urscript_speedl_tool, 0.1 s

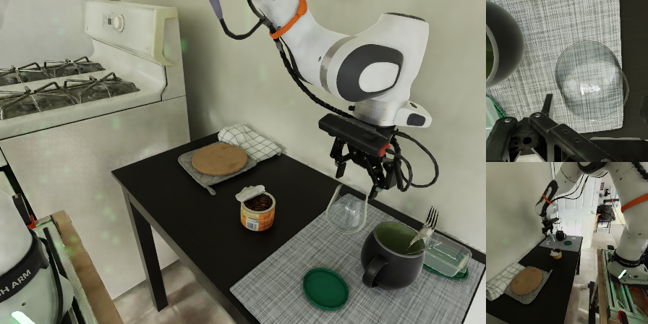R 258 384 509, 0 100 1, -54 -1 84, 87. Camera 507, 1 53 85, 100 -1 0

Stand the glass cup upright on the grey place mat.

speedl(in_tool([0.001, 0.001, -0.101, 0.00, 0.00, 0.00]), a=5)
rq_move(0)
